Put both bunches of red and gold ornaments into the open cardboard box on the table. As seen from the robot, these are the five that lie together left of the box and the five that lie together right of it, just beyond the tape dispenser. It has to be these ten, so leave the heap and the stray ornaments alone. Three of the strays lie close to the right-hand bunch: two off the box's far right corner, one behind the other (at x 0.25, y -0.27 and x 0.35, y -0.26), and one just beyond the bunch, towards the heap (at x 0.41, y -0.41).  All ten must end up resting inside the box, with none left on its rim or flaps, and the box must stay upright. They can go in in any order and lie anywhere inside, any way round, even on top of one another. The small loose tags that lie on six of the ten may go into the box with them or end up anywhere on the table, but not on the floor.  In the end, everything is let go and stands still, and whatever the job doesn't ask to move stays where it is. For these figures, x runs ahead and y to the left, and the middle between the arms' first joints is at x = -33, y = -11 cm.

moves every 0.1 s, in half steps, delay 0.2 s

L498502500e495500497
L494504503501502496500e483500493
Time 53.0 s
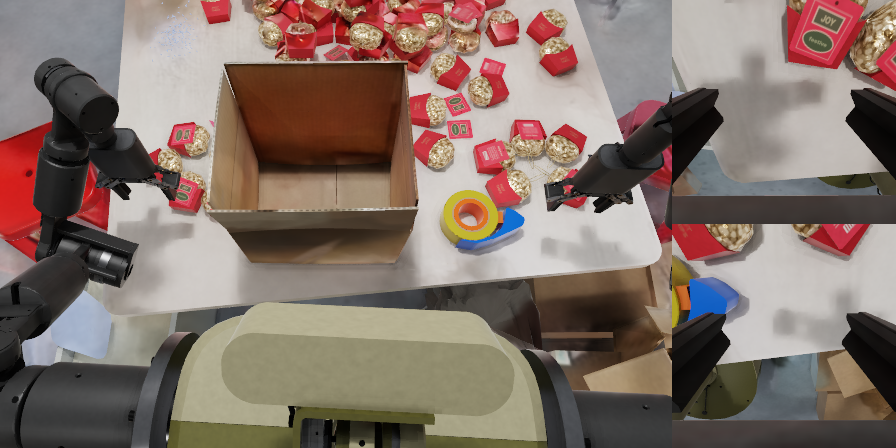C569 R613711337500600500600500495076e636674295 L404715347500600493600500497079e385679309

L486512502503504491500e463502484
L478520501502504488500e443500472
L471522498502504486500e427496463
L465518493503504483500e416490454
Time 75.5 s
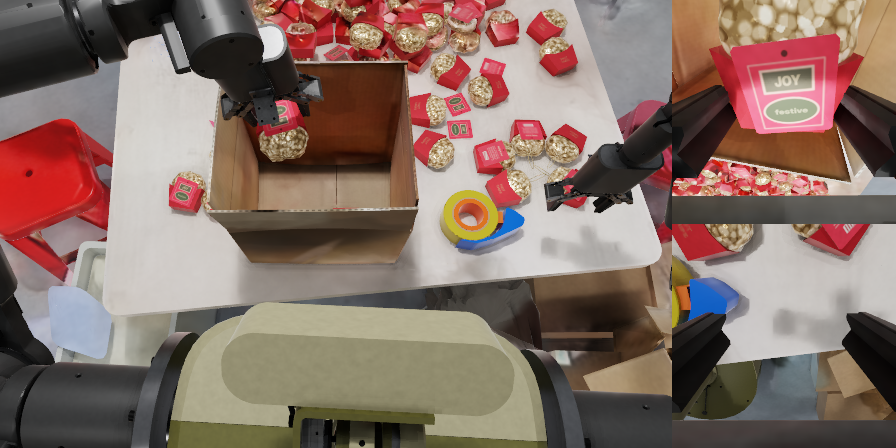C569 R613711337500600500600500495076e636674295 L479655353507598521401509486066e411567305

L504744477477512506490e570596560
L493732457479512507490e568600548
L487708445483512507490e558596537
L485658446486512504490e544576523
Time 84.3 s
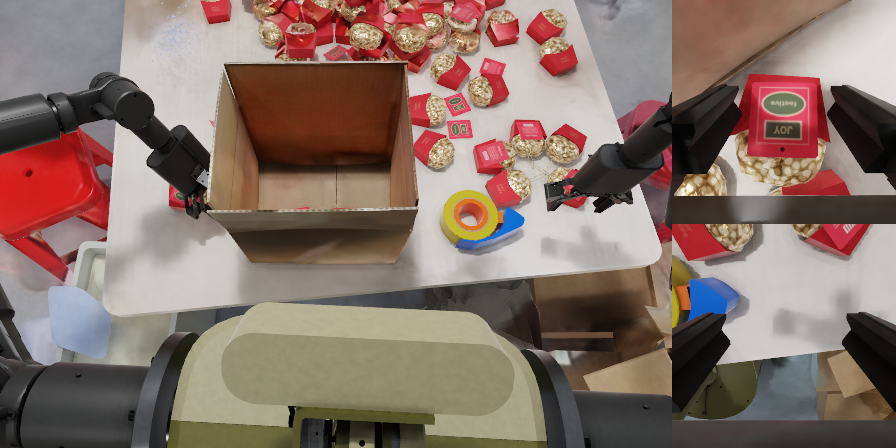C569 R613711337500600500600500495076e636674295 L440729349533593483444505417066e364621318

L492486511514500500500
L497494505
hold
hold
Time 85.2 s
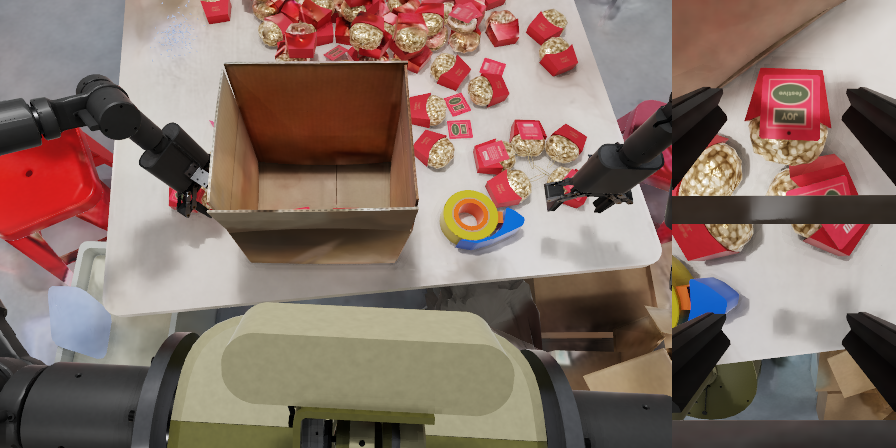C569 R613711337500600500600500495076e636674295 L439726351533594491445512418076e361619316

L508524497
L506514497
L504512499
L506516499
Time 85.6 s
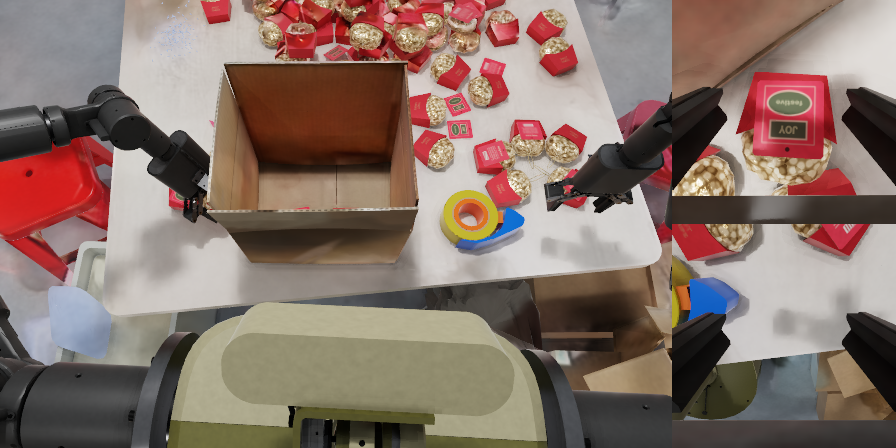C569 R613711337500600500600500495076e636674295 L441731350533594492445512418076e362621317

L506518497
L504516499
L504512499
L502506500500500500480
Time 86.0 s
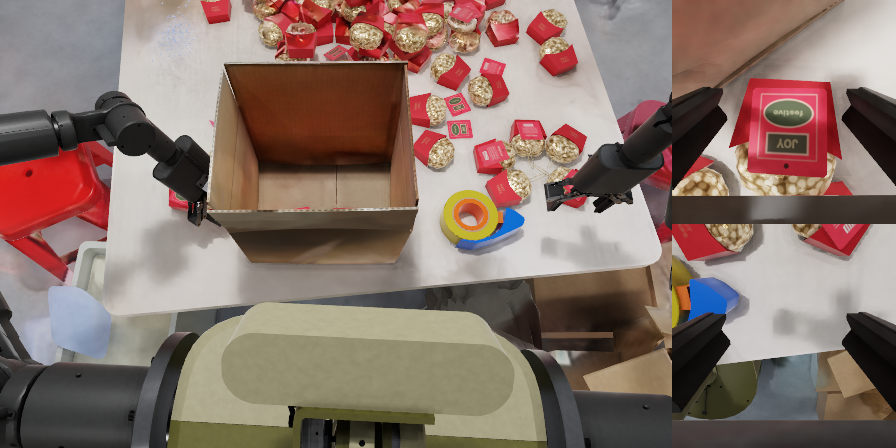C569 R613711337500600500600500495076e636674295 L442734349533594491444512418076e363622318

L500502500500500500480
L500500500500500500485
L500500500500500500492
L500500498500500500492
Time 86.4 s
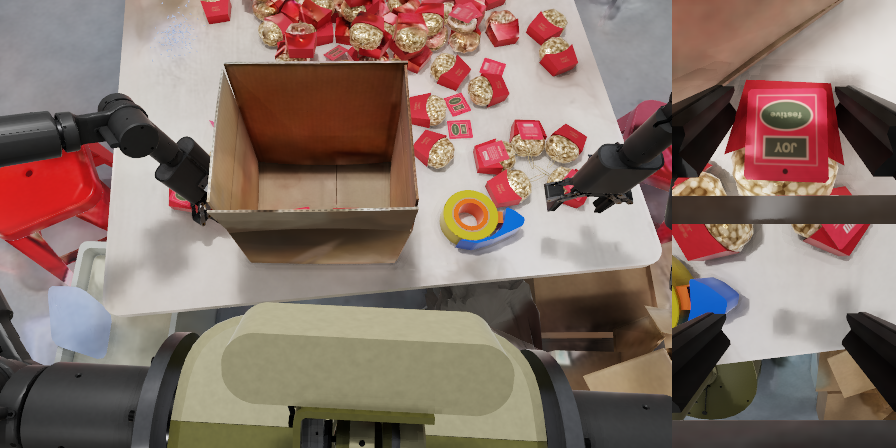C569 R613711337500600500600500495076e636674295 L442735349533594491444512418065e364623318

L500500500500500500492
L496490501495500495490
L494478501490500487490
L492474499488498486490
L492472499488498486490
L494480501492498489490
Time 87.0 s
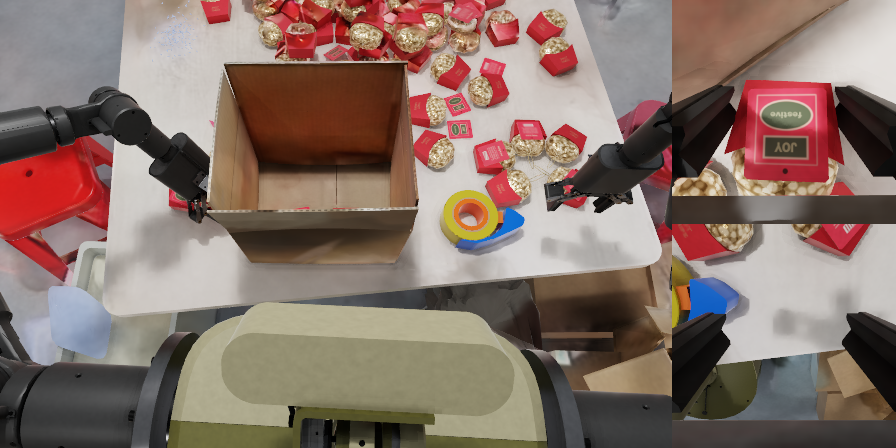C569 R613711337500600500600500495076e636674295 L441732350538592487445511417065e362624317

L500492500
hold
hold
hold
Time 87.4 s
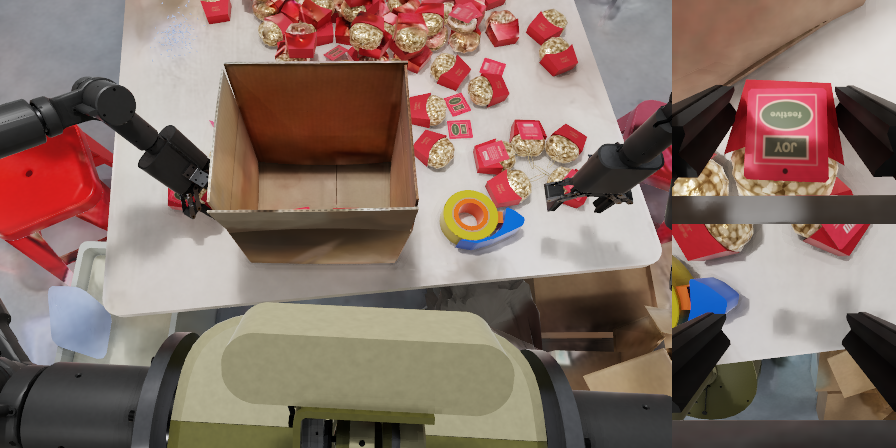C569 R613711337500600500600500495076e636674295 L440729350543589484447510416065e360625316

L499486506e502494502
L496452525498494500490e505478503
L495404543496488503490e507456503
L496358549496486501490e508436501
L499320547497484496490e509422494
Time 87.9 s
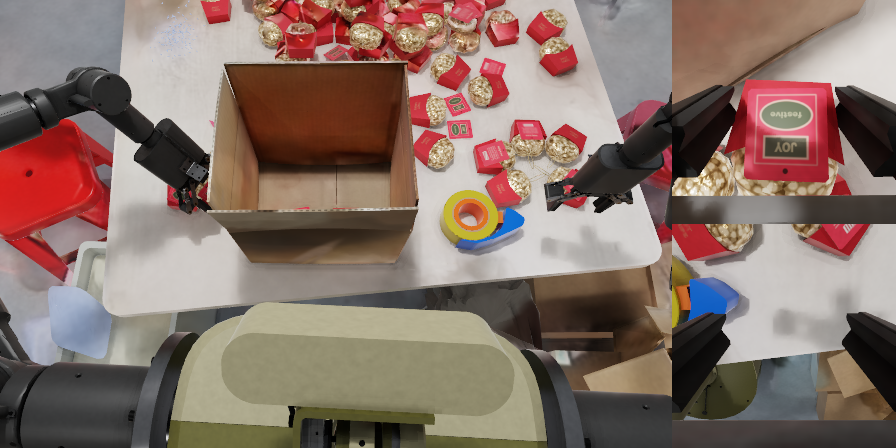C569 R613711337500600500600500495076e636674295 L439723353543589483449508415065e360622316

L503292532497484494490e510414488
L506278509497490494490e512412484
L506276487497494492490e515414477
L503298467496496490490e510422474
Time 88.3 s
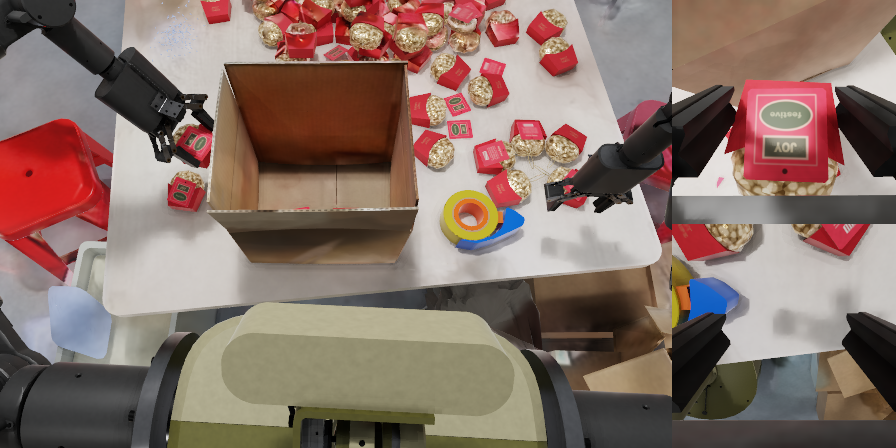C569 R613711337500600500600500495076e636674295 L439683361546587485459507409065e362606314

L501328455497500492490e508434472
L499366458499502494490e506450477
L500426472e501472484
L498470488e499488492
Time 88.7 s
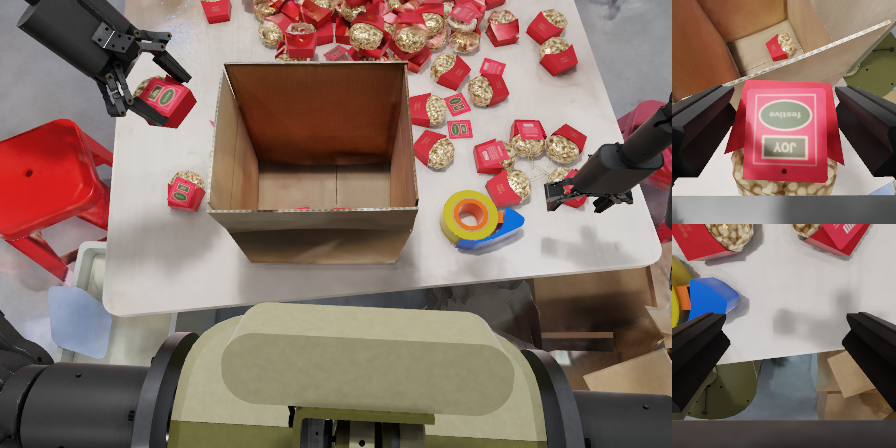C569 R613711337500600500600500495076e636674295 L440639353552584484461507408065e365590309

L500494498
hold
hold
hold
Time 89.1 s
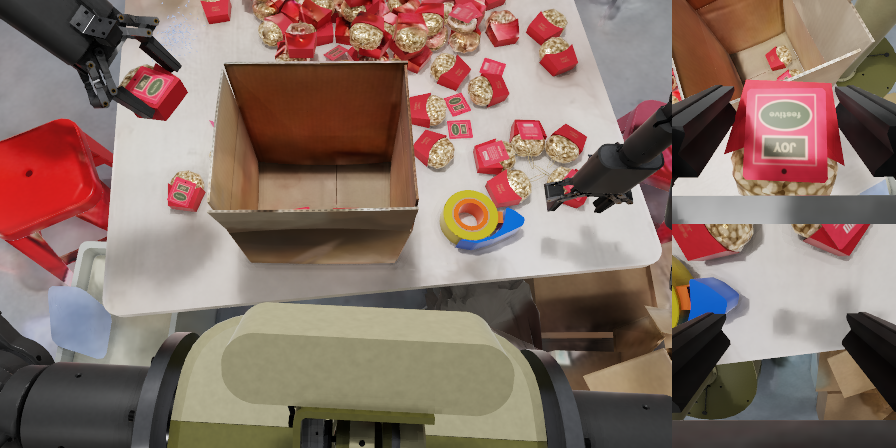C569 R613711337500600500600500495076e636674295 L440635352552584485461508408065e367587309

L524504496506512501490e514500510
L586516480519544503490e552502534
L653532454531576503490e596506558
L685540426534592499490e619516562
L671536415529586493490e614524553
L613526434517556493490e578520532
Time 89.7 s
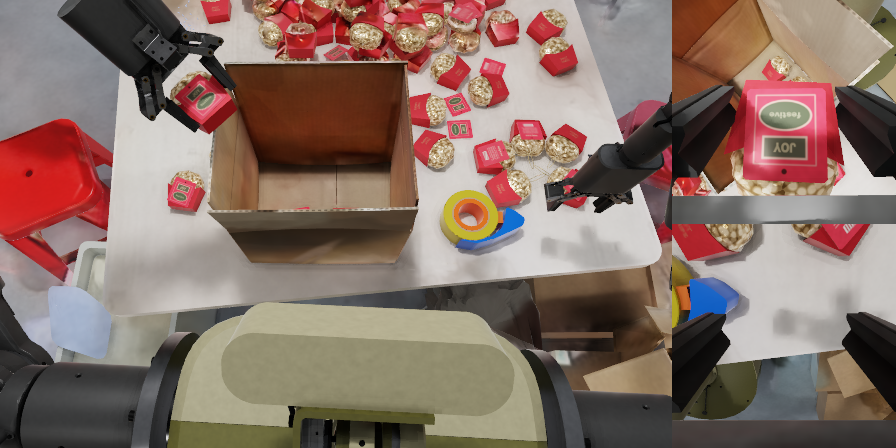C569 R613711337500600500600500495076e636674295 L462639345544587480429520433065e378588315

L544512471506522497490e532508511
L507502495
hold
hold
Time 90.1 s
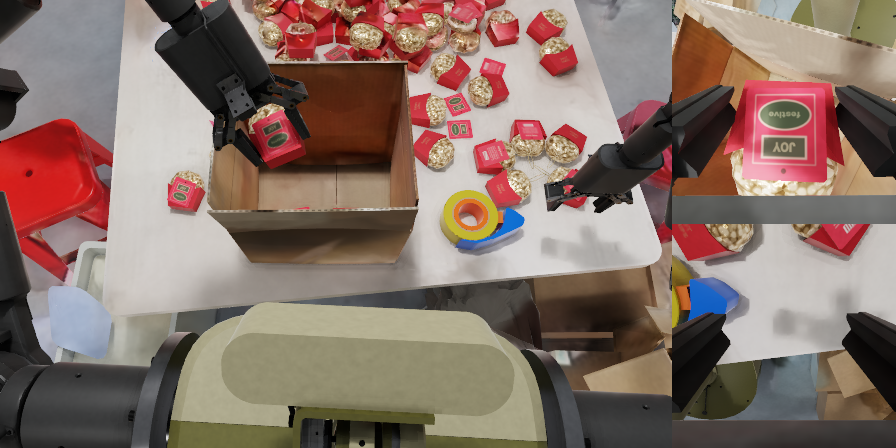C569 R613711337500600500600500495076e636674295 L481644334539588475412529463065e392592322

hold
L504522512500500502490e511506504
L516586540501502508490e535528519
L523668569505508517490e568556532
L514734577508516525490e591582536
L498764565513524528490e598598529
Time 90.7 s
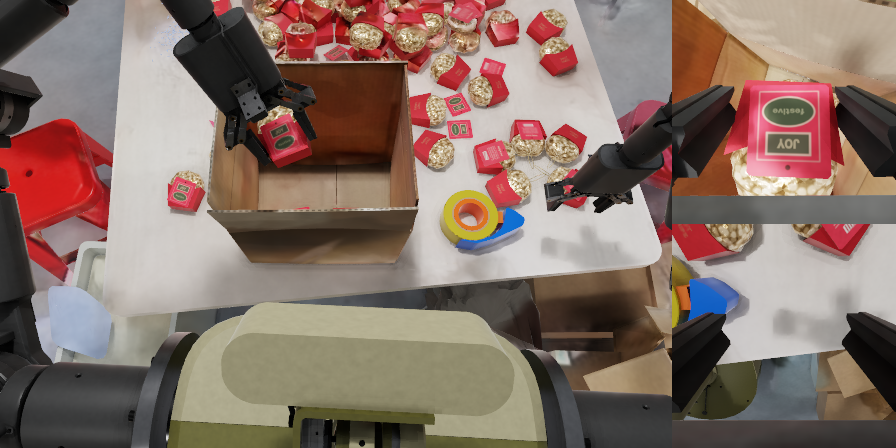C569 R613711337500600500600500495076e636674295 L484662342533591475409525467065e400599324

L483766547515532530490e598606517
L474742528515536530490e594604506
L474682512512534524490e574582494
L482610503506524513490e545552493
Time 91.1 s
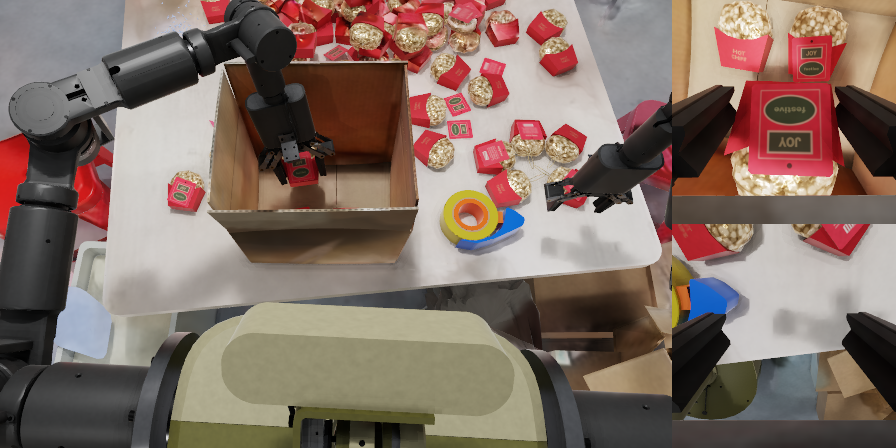C569 R613711337500600500600500495076e636674295 L481717354508598481401506491065e417616329

L493540497503508504490e516518498
L500506500
hold
hold
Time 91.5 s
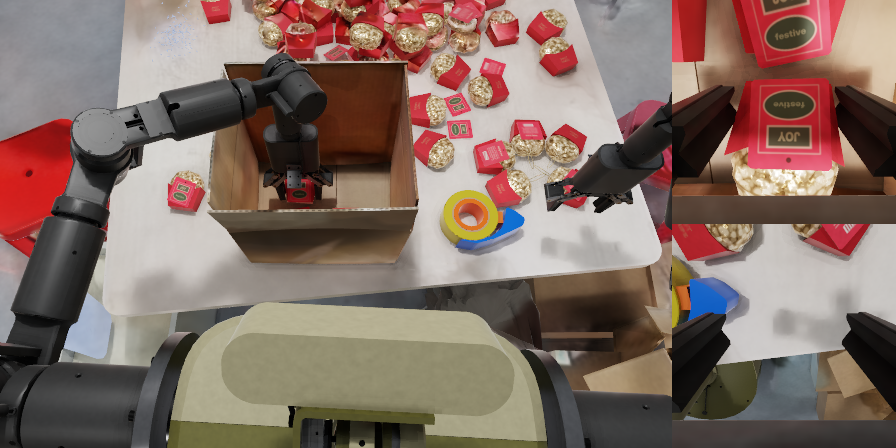C569 R613711337500600500600500495076e636674295 L479731354501599484400501501065e425625328

hold
L500502500
L500504500
L500506500
L500506500
L500504500
L500504500
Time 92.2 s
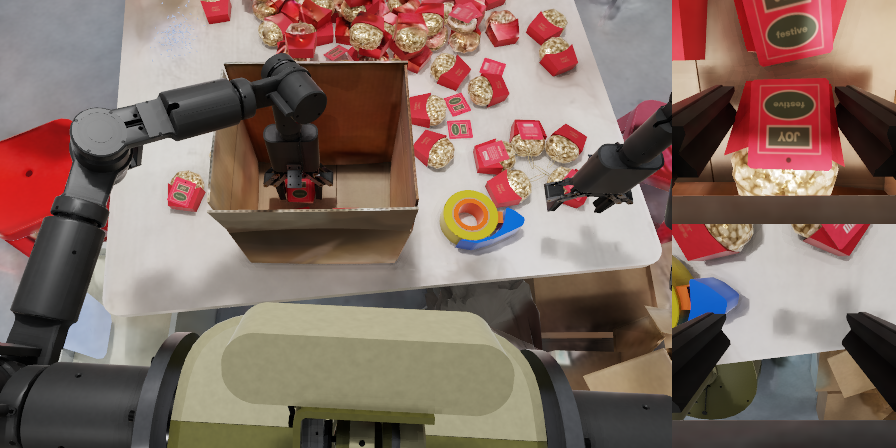C569 R613711337500600500600500495076e636674295 L479731355501599484400501501065e425625328

L500502500500500502514
L500502500500500502513
L500502500500500500511
L500500500500500500505
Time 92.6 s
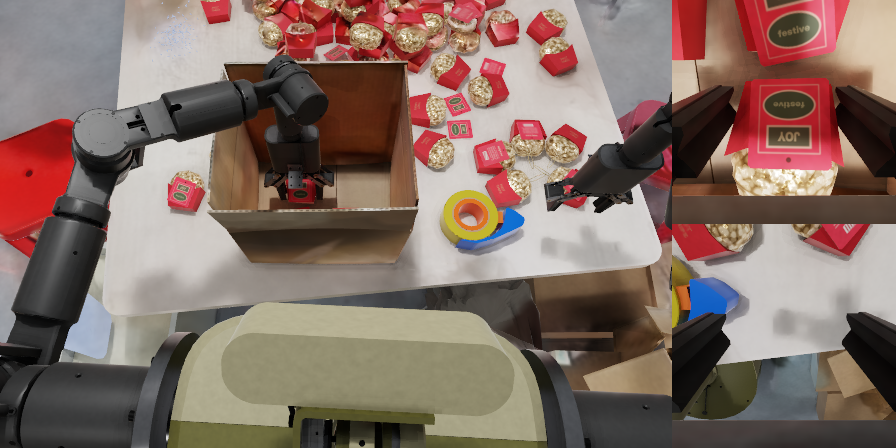C569 R613711337500600500600500495076e636674295 L480732355501599484400501501069e425626328

hold
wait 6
L503478504499502496500e490490502
L512418514502504488500e462456506
L522340525508508476500e430416505
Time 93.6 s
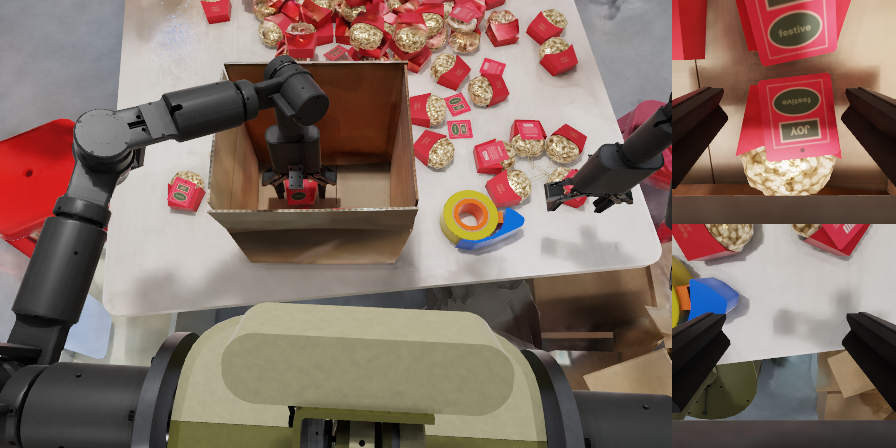C569 R613711337500600500600500495076e636674295 L480731354501599484400501501075e424624328

L526272524515516467500e404386497
L520228509525522464500e389374479
L508218485531526465500e385376461
L493242467534528470500e397394451
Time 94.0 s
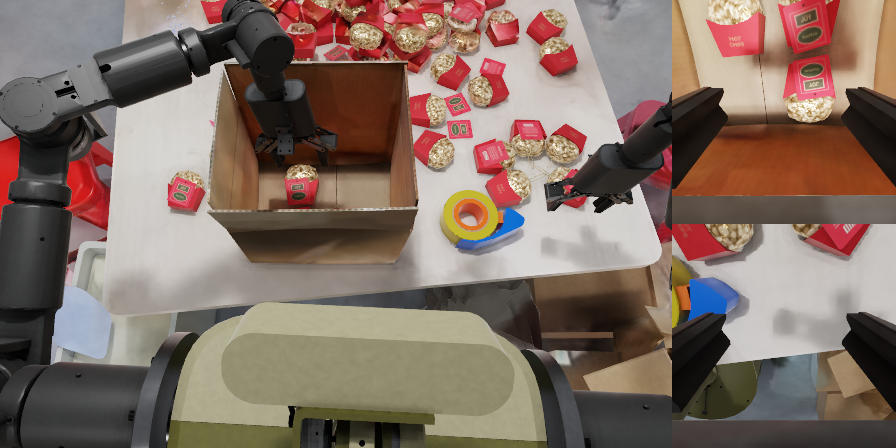C569 R613711337500600500600500495076e636674295 L484694358518598491402519511075e410608328

L485298458531524479500e418422452
L487378468522514488500e450454467
L494452487509506494500e479482485
L498490498
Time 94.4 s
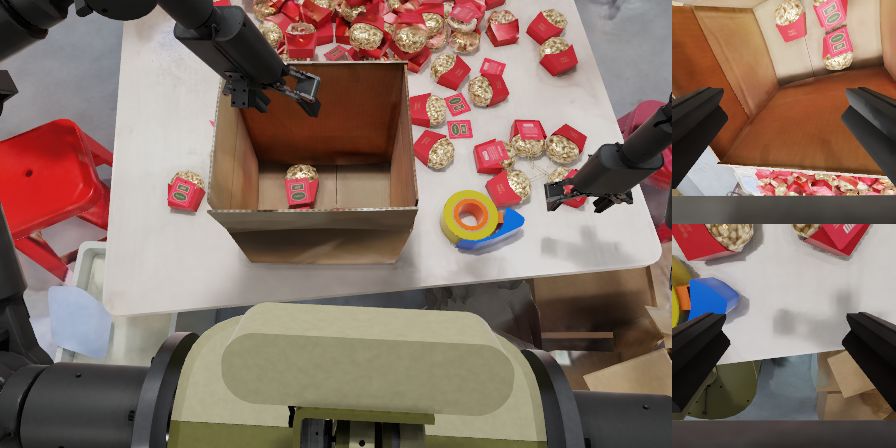C569 R613711337500600500600500495076e636674295 L483643351538592509412533535075e391588319

hold
hold
hold
L439514522502490510500e477502494
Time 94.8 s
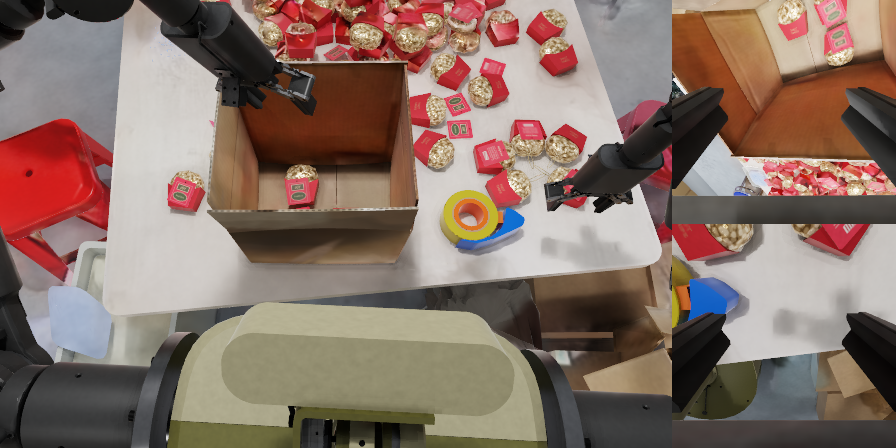C569 R613711337500600500600500495076e636674295 L482643351538592509413533536075e387586317

L299542560501468530500e419508476
L199558565499452543500e380518460
L252546531495460533500e403520463
L390518507498482514500e456510481
L480504499
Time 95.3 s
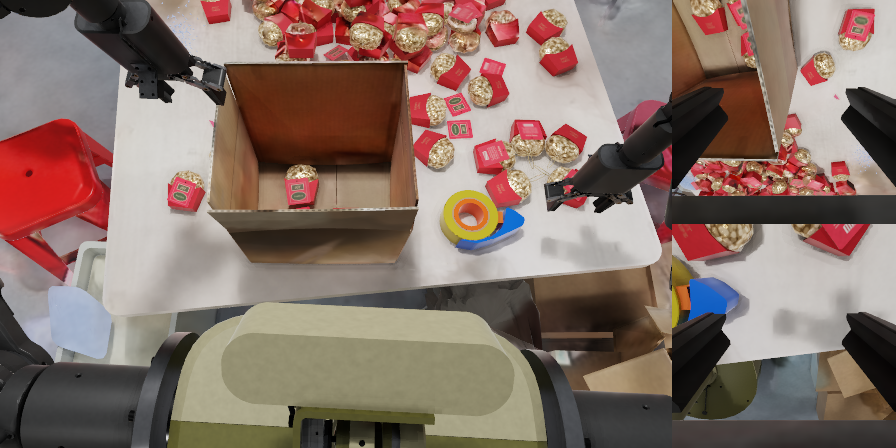C569 R613711337500600500600500495076e636674295 L440652361514598514402512514075e373589313

hold
hold
hold
L492530511498498500500e497512505
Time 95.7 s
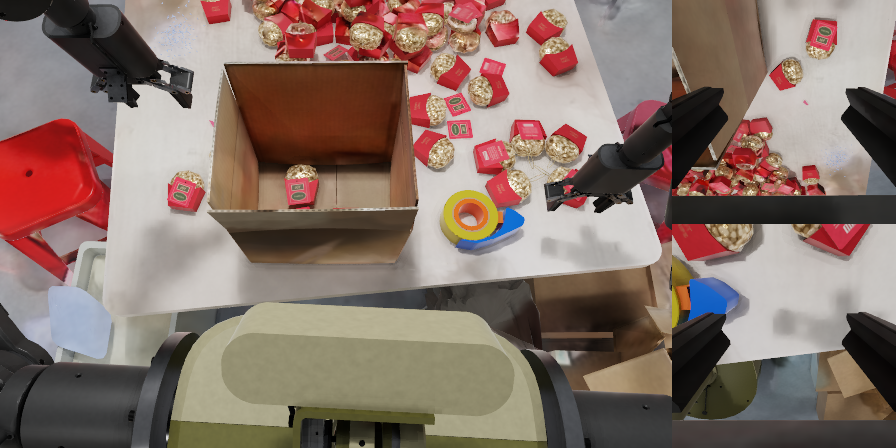C569 R613711337500600500600500495076e636674295 L431654361509599514401508509075e368591312

L472610529495498505500e486548516
L446706531490500512500e476588526
L432764503486506514500e469612521
L431778458482512513500e465620512
L444738430481514507500e470604501
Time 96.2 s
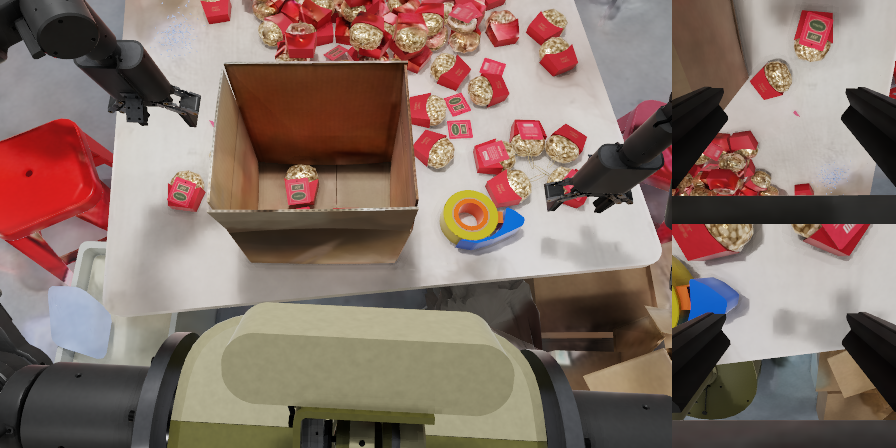C569 R613711337500600500600500495076e636674295 L424683366505599510400504509075e365602314

L468652438486512504500e479566495
L487558470494504501500e491526497
L497510494
hold
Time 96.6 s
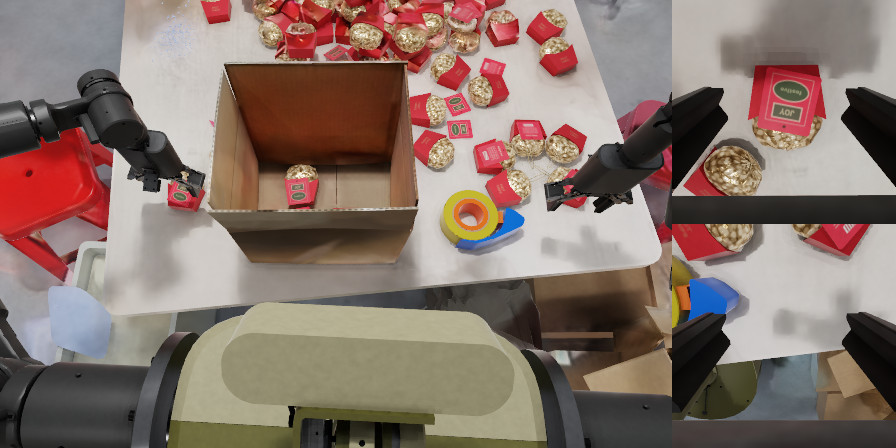C569 R613711337500600500600500495076e636674295 L414725354499600499401500517075e360620315

hold
hold
L498512500
L496524503500498502500
L496520503
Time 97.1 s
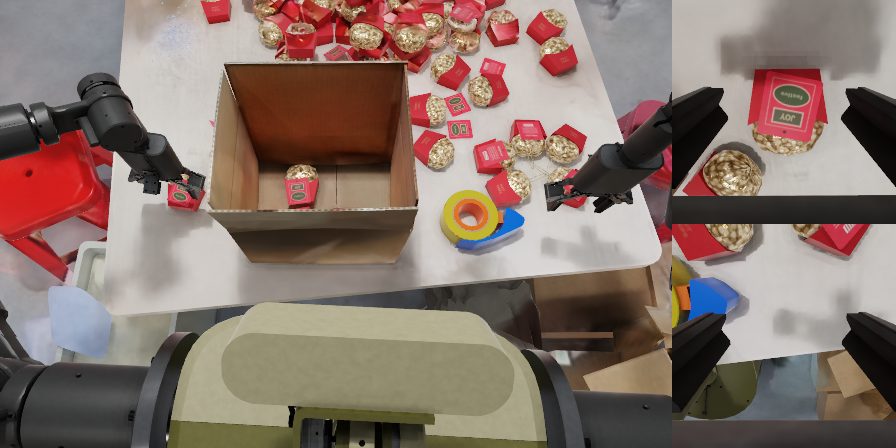C569 R613711337500600500600500495076e636674295 L414725355500600500401500517075e360621315

L500520500
L500524500
L500524500
L498522500
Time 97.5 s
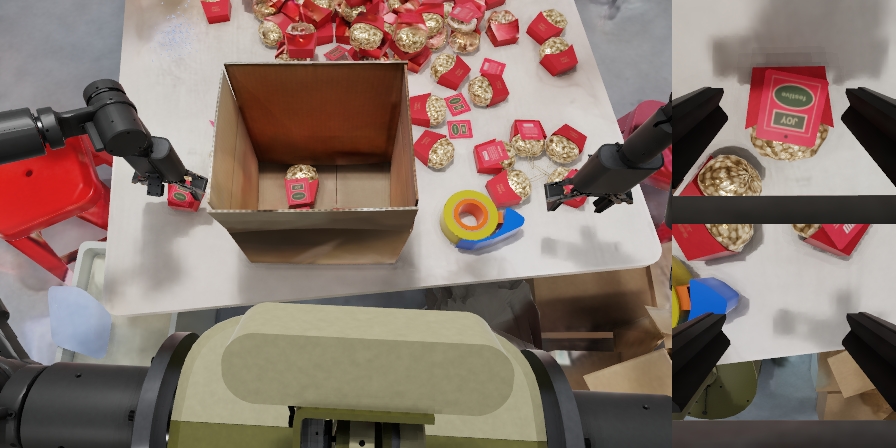C569 R613711337500600500600500495076e636674295 L414729355500600500401500517075e360622316

L500522500
L500520500
L500516500
L498514498
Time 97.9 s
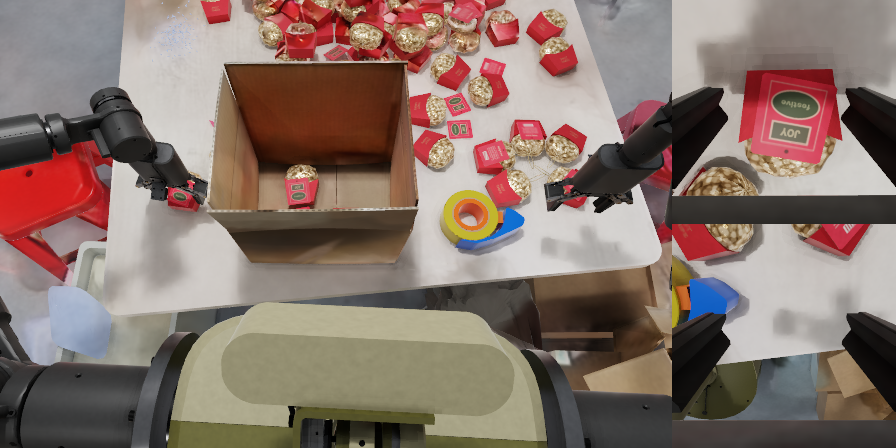C569 R613711337500600500600500495076e636674295 L414734355500600500401500517075e361625316

L500508498500500500480
L500504500500500500478
L497502496500502500481e495508497
L500500500500500500495
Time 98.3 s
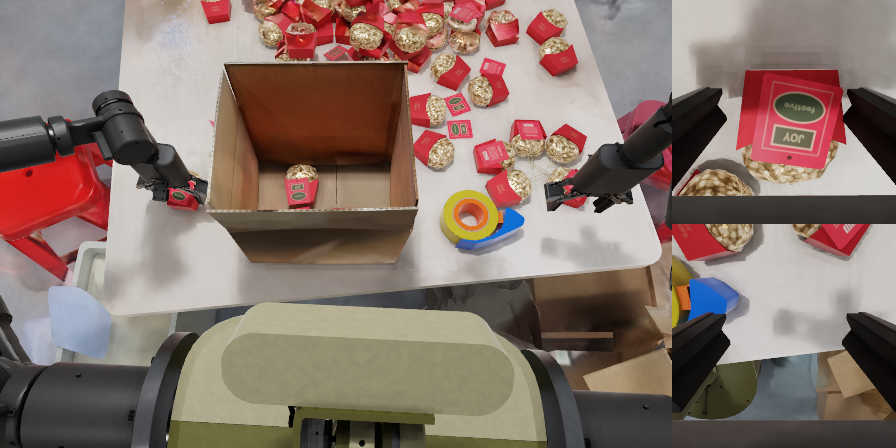C569 R613711337500600500600500495076e636674295 L414733356499600501401499513062e361625316

L500500500500500500500
L500490502
L500496500
hold
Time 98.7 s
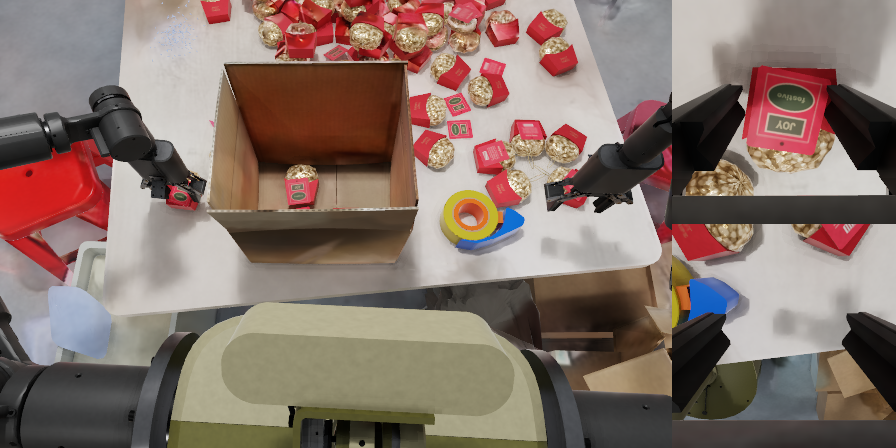C569 R613711337500600500600500495076e636674295 L414732356499600500401499513056e361624316

hold
L500492500500500500521
L500482500500500500521
L500478498500504500516
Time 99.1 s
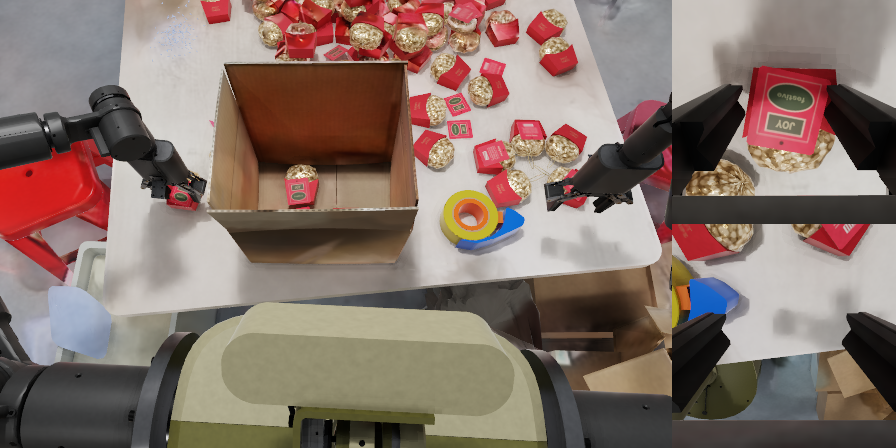C569 R613711337500600500600500495076e636674295 L414732356499600500401499513058e360624316

L497476496498506498505
L498486498
hold
hold
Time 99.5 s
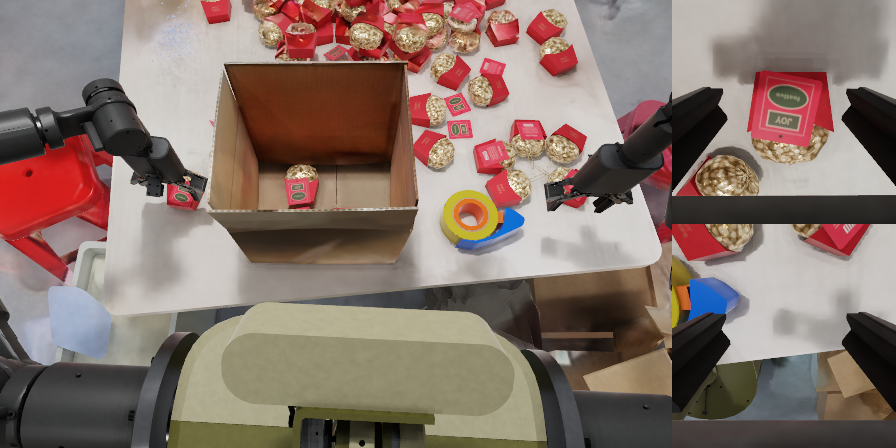C569 R613711337500600500600500495076e636674295 L414728354500600499401500515076e360622315

hold
L495508493
L492518485
L490520485
L492514489
